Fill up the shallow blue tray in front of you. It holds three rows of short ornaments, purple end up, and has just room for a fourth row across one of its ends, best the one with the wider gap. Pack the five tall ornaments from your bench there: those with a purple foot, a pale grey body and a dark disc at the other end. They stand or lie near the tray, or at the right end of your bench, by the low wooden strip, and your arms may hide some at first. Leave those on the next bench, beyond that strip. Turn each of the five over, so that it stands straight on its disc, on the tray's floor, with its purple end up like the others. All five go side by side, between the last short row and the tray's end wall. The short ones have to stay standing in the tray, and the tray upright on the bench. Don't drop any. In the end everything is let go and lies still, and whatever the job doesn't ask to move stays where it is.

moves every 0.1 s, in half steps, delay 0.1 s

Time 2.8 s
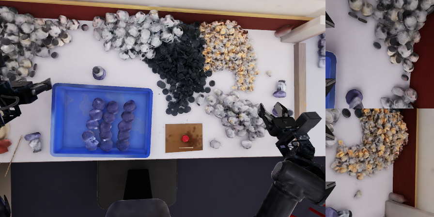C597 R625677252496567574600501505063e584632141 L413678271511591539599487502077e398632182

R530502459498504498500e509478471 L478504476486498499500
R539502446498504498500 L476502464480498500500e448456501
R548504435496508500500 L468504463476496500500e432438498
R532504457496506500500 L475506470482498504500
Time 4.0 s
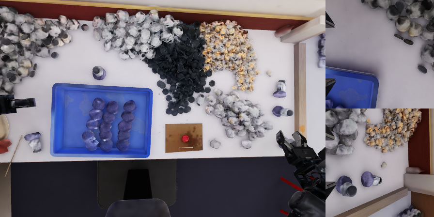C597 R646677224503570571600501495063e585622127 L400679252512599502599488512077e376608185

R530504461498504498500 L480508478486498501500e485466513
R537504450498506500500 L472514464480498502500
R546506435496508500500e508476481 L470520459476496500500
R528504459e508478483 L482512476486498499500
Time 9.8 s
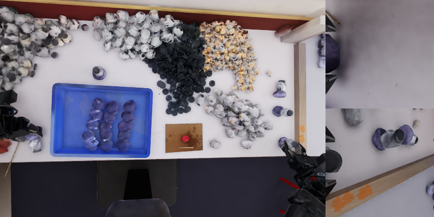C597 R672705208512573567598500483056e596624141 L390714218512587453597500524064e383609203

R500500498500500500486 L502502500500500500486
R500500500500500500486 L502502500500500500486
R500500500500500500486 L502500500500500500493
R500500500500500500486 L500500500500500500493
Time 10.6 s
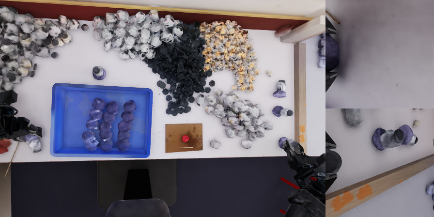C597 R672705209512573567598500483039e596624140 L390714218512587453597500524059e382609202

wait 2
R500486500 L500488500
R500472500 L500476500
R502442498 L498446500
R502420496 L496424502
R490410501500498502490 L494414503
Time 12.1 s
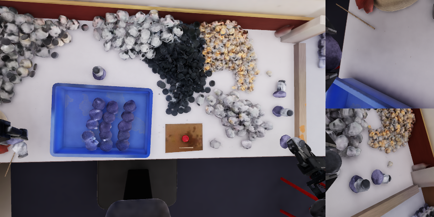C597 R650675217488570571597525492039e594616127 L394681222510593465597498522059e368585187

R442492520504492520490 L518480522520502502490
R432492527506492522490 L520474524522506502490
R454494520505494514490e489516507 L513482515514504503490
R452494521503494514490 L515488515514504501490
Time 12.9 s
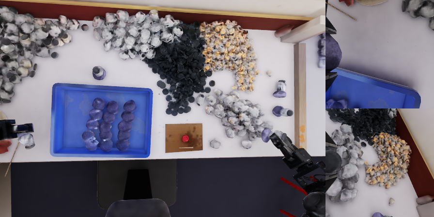C597 R628672224464560572587548503039e591619129 L401677231506599490598496517059e365576181

R440492524506492520490 L518500522522502502490
R428492527506492522490 L522498518520504502490
R452492521503494514490 L515498509512504501490
R452492521504494516490 L515498511514502503490
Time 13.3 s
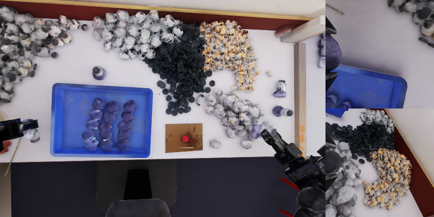C597 R617671228455553572581558509039e590621130 L405677235505600504599495515059e365574180

R440490526506492520490 L518500520520504504490
R430490529508490521490 L524500518520506502490
R452494521505494514490 L515500511512502501490
R452494521504494516490 L515500511514502501490
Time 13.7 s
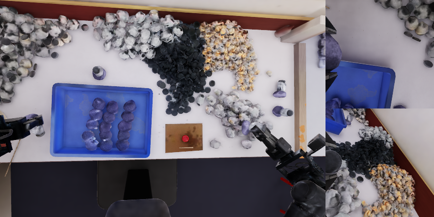C597 R605669233444543570572568515039e589624133 L409677240503598518599495512059e365573178

R440490524504492520490 L518500520520504502490
R430490529506492522490 L524502516520504502490
R452492521506494516490 L517502510514502501490
R452492521506494516490 L519502508512504501490
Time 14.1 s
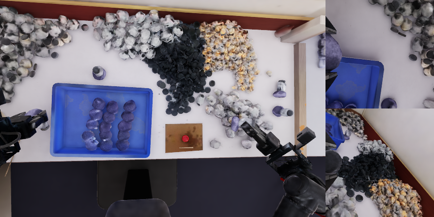C597 R594668237436534569562576520039e587627136 L412677244502595531599495509059e365573178

R440490524506492520490 L520500520518504502490
R428490527506492524490 L526502520520504502490
R454492520504494516490 L519502508514502501490
R454492520504494516490 L519502508512502501490
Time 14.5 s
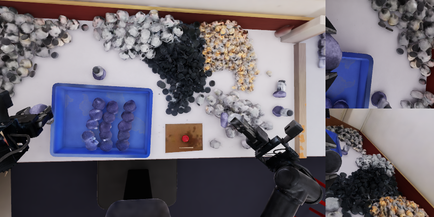C597 R582666241429523566550583526039e584631139 L416677248501590544600496506059e365575178

R442490524506492520490 L520502518518504502490
R428490527506492522490e492514521 L526502520522504502490
R452492521504494516490e499506512 L517504508512502501490
R454496518503494514490 L519504508512502501490
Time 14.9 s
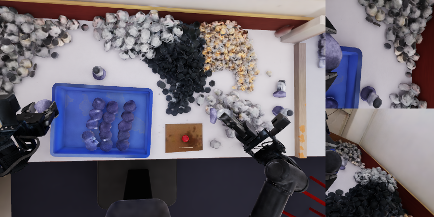C597 R571665245423511563537588530039e582634143 L420677252501583556600496504059e366579179

R442492524506492520490 L520500522520504502490
R430488527506490524490 L524506518520504502490
R454490520504494516490 L513506511512502503490
R454490522504494516490 L515506511512502501490
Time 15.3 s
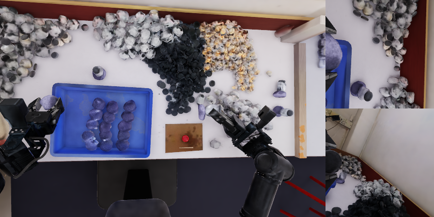C597 R561664249419501559526591534039e580636146 L423676256501575566600497501059e366583181

R440490526506494520490e496510522 L516500523520502502490
R428488527506492524490e496510526 L522504520520504502490
R453498515501492514490 L515506513512502503490
R460494518503494512490 L511506511510500501490
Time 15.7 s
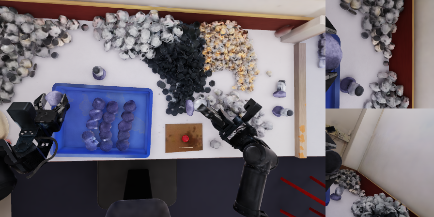C597 R548662253417487555511592538039e578638151 L428676261502565576600499498059e368590182

R458490520505496514490 L513500515514502501490
R456492518504494516490 L511504511512502503490
R465494515503496512490e508502519 L509504509510502503490
R473494513503498508490e513498513 L507502509508502501490
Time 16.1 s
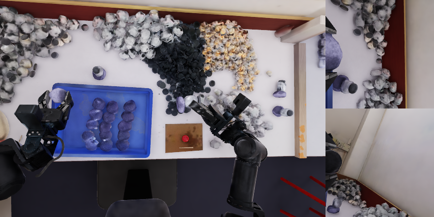C597 R540661257417478552501592540039e575640156 L430676263503558581600500496059e369594183

R478500506500496504490 L505502508506500501490
R483498508503496506490 L503502506
R487496509503498506490 L504502504504500500490
R487498507 L503500506506500501490
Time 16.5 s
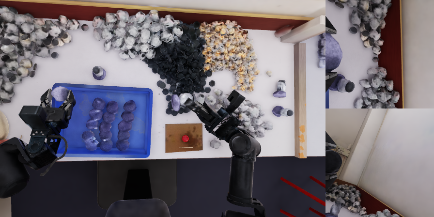C597 R536660258417474550496591541039e577640158 L432677265503554584600501496059e370597184

R487496507500498504490e513496507 L502502504
R485496507503498506490e517496510 L503500506504500502490
R488502505 L501498506
R494500503
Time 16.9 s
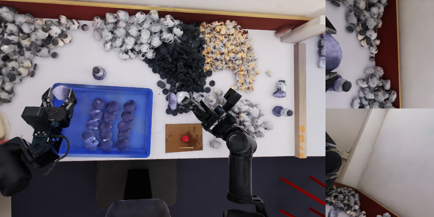C597 R533660259417471549493591542039e578640159 L433677266503552586600501496059e371598184

hold
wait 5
L504512498502500498490
L508526495502500496490
L509552491500502496490
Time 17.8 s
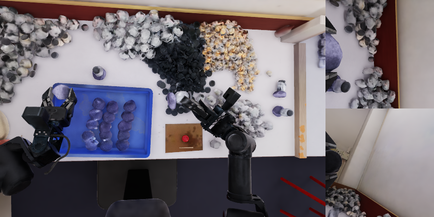C597 R533660259417471548493591542039e578640160 L433678266503550586600501496059e372600185

L507566493502502496490
L503552494
L501546494
L500540500
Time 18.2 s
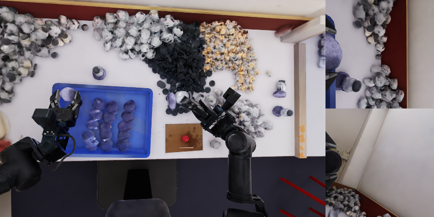C597 R533660259417471548493591542039e578640160 L434688265505550587600499495059e375607185

L502540498
L502530498
L502524498
L500520498
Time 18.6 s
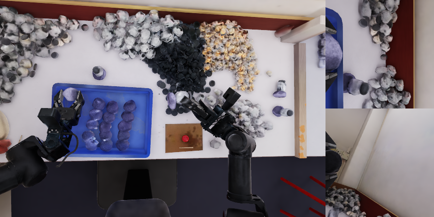C597 R533660259417471548492591542039e578640160 L434695265505550587600499495059e378612185

L500518498
L502516498
L502514498
L502514498
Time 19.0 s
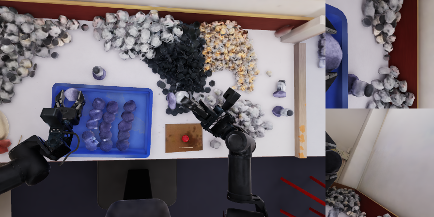C597 R533660259417471548492591542039e578640160 L434699265505550587600499495059e380614185

L502514498
L502508498
L502506496
L501506494
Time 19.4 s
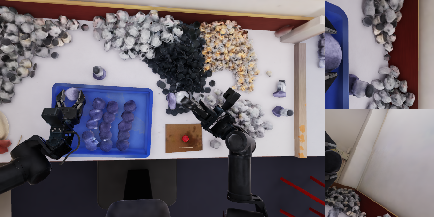C597 R533660259417471548492591542039e578640160 L434700266505549587600498495059e381615186

L501506494
L501506494
L501506494
L501506494
L499506494
L499506494
L502506496
L502506496
L499506494
L499506494
L500504496
L500502498
L500502498498500500514
L500502498498500500510
L500498500500500500506
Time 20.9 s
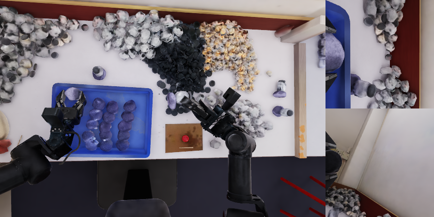C597 R533660259417471548492590542039e578640160 L434701265505550586600499495065e381615185

L500494504
L498494504
L498494504
L498482504
L498472504
L502448504500500498500
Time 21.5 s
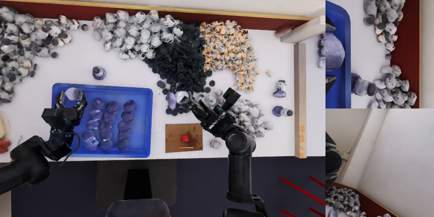C597 R533660259417471548492590542039e578640160 L434699265505550586600498495069e379613185

L507430505500502496500
L529422505499510488500
L544424500498516482500
L560426498498522476500
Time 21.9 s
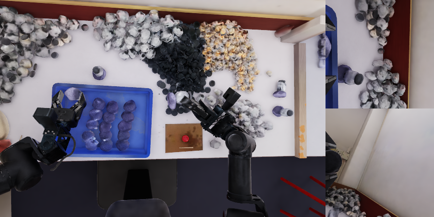C597 R533660259417471548492590542039e578640160 L439686264512552585599492490069e375606185

L568432496496524474500
L570434497496524474500
L570436497495524472500
L568452498496524474500
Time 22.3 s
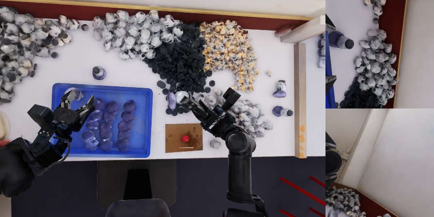C597 R533660259417471548492590542039e578640160 L454674262537551578592472474069e371599185

L566466496496524474500
L540480500498514484500
L544486500498514484500
L564488494494522476500
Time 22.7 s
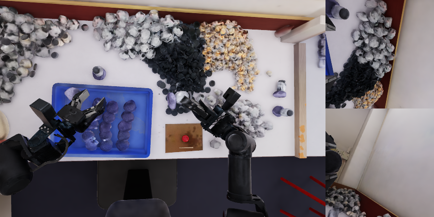C597 R533660259417471548492590542039e578640160 L465668261556546569582457462069e371598186

L540490500496514484500
L541490504498514484500
L560490496496522476500
L540492502499514486500
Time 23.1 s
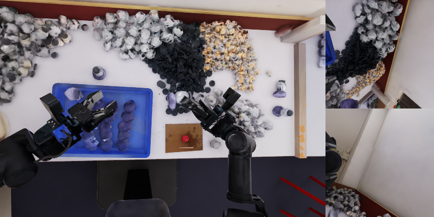C597 R533660259417471548492590542039e578640160 L477666259572538558568444453069e374602189

L538492502499514486500e515526507
L560488496496522476500e523536512
L540494500496512484500
L540496500496512484500
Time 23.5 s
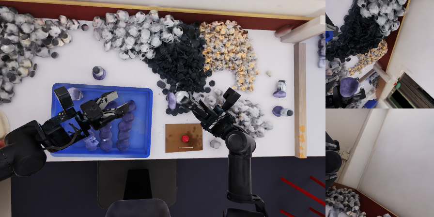C597 R533660259417471548492590542039e578640160 L487664258583529547554434447069e377608191

L560492494494522476500
L542492500496514484500
L538492502499512486500
L548492497496518480500
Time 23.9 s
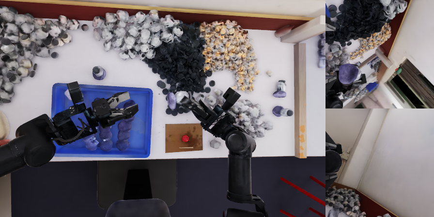C597 R533660259418471548492590542039e578640160 L496663256591520536538427444069e382613195

L544492498496514484500
L534496501497510488500
L532496499497512488500
L528496501499510490500
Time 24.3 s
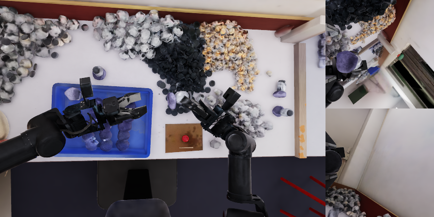C597 R533660259418471548492590542039e578640160 L505662255596510526523421443069e387617199

L522496502499506492500
L518496500497506494500
L514498501497504494500
L512496503499504494500
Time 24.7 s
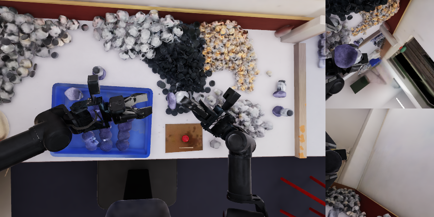C597 R533660259418471548492590542039e578640160 L509661254598505521516419443069e391620201

L514496501499504494500
L514498501500506496500
L512498501500504496500
L506498503
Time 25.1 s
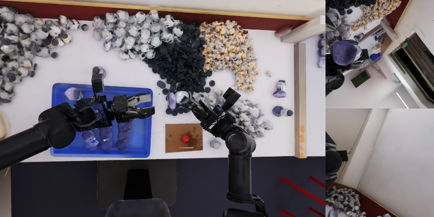C597 R533660259418471548492590542039e578640160 L512661254599501517511418443069e393621203

hold
hold
hold
L502500502496500498500
L504500502490500499500
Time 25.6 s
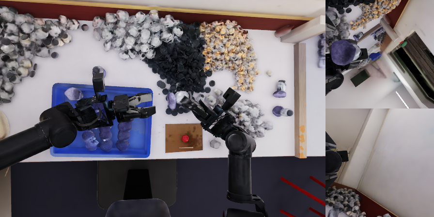C597 R533660259418471548492590542039e578640160 L512661254599500517510418444069e394622203

L508500501480502498500
L513498505469502495500
L515498509467500495500
L517498506465500495500
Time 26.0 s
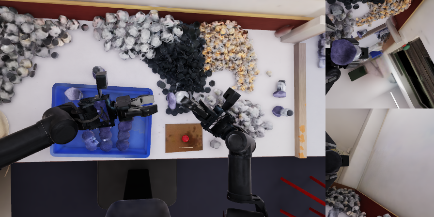C597 R533660259418471548492590542039e578640160 L514661254599501516507409460069e395622205

L517498506465502493500
L515498507465502493500
L515500509465502495500
L517500506465502495500
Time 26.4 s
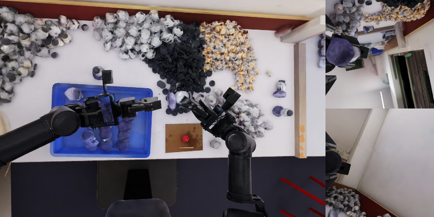C597 R533660259418471548492590542039e578640160 L517661255599500515503401486069e398623207

L517498506465500493500
L517498506463500493500
L519500506463500495500
L521498508465500495500e524516500
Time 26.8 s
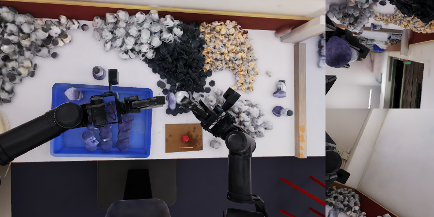C597 R533660259418471548492590542039e578640160 L521661255599500514498401513069e402625209

L521498506467500495500e526518498
L518498504469500495500
L514500501478500496500
L512500503482500496500
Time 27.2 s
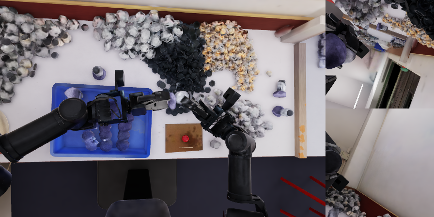C597 R533660259418471548492590542039e578640160 L525661256599501514496407536069e406627209

L512500501478500496500
L514500501478500496500
L512500499484500498500
L508502497486502497500
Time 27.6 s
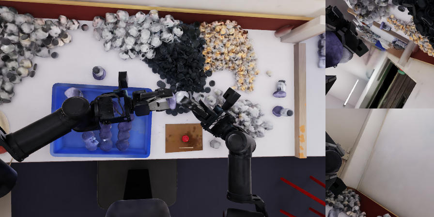C597 R533660259418471548492590542039e578640160 L528661257599500514493413549069e409628210

L504502500492500499493
L502502500498500500493
L500498498500500500486
L500498498500500498486
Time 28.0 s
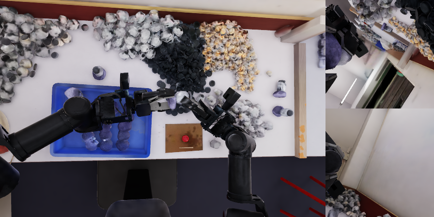C597 R533660259418471548492590542039e578640160 L528661257599501514493415553061e410629210

L500496500500500498486
L500496500500500498486
L500496502500500500493
L500496502500500500493
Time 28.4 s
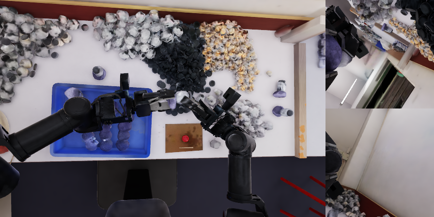C597 R533659259418470548492590542039e578640160 L528662257599501514493415553056e410629210

L500496500500500498493
hold
hold
hold
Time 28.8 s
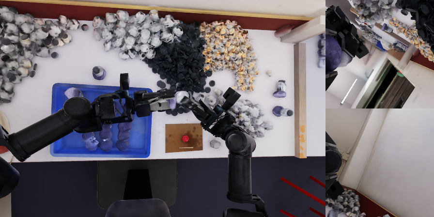C597 R533659259418470548492590542039e578640160 L528662257599501514493415553056e410629210

hold
R500500500500500500524
R500500500500500500524
R500500500500500500518
R500500500500500500505 L500506498
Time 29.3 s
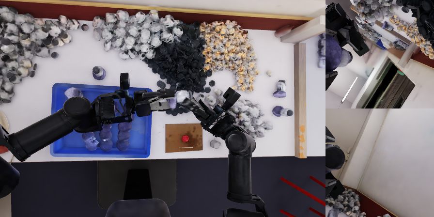C597 R533660259417471548492590542059e578640160 L528660257599499514491416553056e410629210

L500506498
L500504498
hold
R513504491 L492502499
R527508483 L486502497
R548516477500502496500 L472504497500502504490
